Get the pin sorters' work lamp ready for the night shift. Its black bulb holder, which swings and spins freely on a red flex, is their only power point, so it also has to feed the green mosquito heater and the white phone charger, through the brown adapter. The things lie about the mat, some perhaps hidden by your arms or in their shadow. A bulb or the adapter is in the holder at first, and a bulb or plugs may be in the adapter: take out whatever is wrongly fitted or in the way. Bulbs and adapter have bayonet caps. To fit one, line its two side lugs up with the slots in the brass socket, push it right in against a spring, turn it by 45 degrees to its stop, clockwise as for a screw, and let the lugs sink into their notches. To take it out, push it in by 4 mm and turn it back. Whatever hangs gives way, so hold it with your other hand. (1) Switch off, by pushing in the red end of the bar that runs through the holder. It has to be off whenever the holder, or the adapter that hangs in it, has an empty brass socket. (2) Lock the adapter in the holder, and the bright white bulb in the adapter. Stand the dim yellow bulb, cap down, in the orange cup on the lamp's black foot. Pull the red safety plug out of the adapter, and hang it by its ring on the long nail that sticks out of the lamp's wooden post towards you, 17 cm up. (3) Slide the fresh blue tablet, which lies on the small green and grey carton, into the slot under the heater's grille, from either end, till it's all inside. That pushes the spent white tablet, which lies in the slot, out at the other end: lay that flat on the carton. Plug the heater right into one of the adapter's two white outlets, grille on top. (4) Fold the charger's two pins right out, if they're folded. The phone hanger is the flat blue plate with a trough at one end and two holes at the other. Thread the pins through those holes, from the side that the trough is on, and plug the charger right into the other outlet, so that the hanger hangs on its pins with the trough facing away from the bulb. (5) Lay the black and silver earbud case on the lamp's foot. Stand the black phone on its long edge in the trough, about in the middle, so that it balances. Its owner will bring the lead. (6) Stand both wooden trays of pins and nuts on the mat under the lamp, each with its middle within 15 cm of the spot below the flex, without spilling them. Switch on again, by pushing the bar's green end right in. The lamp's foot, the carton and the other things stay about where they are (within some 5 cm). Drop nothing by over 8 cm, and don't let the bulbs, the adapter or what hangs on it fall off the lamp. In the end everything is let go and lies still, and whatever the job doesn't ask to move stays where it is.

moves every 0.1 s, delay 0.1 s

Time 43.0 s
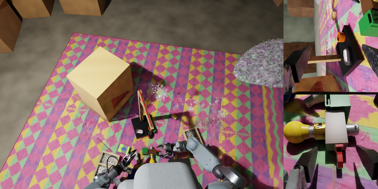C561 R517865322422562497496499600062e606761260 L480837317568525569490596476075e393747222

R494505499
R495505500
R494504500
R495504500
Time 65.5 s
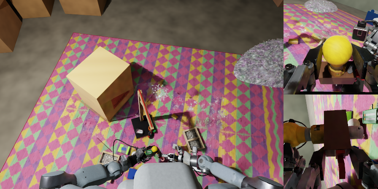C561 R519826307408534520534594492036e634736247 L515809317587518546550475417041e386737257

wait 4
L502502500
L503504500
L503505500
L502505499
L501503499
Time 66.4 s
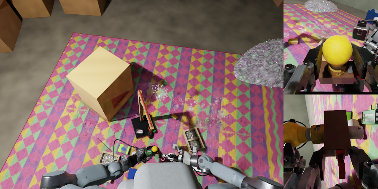C561 R519827308409535521534594492036e634736247 L515810317587518546550475417041e386738257

L501502499e502504495
L501502499e502504495
L501502500
L501502500
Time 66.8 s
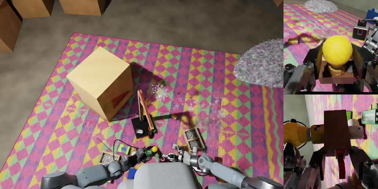C561 R519827307409535521534594492036e634736247 L515810317587518546550475417041e386739256

hold
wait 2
R498500500502507500490 L500501500497493500490
R496500499505514500490 L499500501495486501490
R496502494505516499490 L500501497493484501490
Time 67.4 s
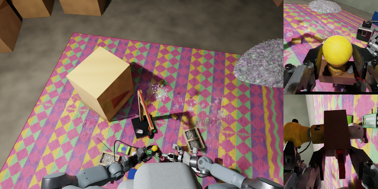C561 R519826309410534528533594493036e634736245 L515810318583519552556474421041e387740254

R496502494505516499490 L500501497493484501490
R496501496505517499490 L500501498493483501490
R496501496505517499490 L499501498493483501490
R497501496503509499490 L500500497495491500490
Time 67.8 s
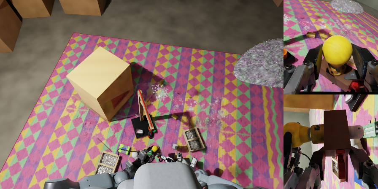C561 R517827308421532552533594493036e633738238 L515811319568526569573469439041e388743250

R498501496 L500498497
L499494500e498498494
L499493500e497498494
L499493500
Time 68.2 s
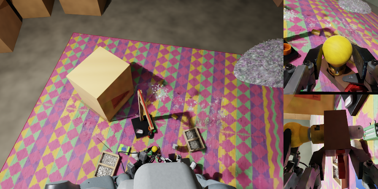C561 R516827308423531556533594493036e631740235 L514810318564529571576467444041e389744247

R501501499 L499493500
R501501499 L499492500
R501502499 L499490500
R502503499 L500492500
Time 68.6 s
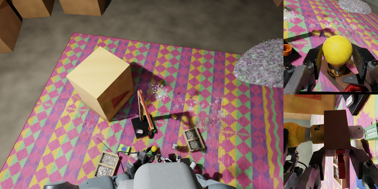C561 R516826308423531556533594493036e631740235 L513809318564529571576468444041e388743246

R502503499 L501495500
R503503499 L501496500
R503503500 L501496500
R503503500 L501496500
R503503500 L501496501
R502503500 L501496501
R503503500 L501496500
R502503500 L501496500
R502502500 L501497501
R502502500 L501497501
R502502500 L501497501
R502502500 L501497500
R502502500 L501497501
R502502500 L501497500
R501502500 L501497500
L501498500
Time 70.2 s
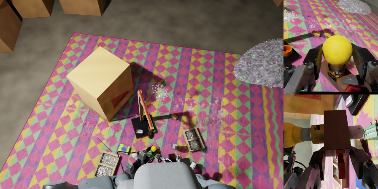C561 R516827308423532556533594493036e631740235 L513808318564529571576467444041e387742246

L501498500
L501498500
L501498500
L501498500
L501498500
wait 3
L499493501
L496487501
L493490510501500502490
L487498520501500504490
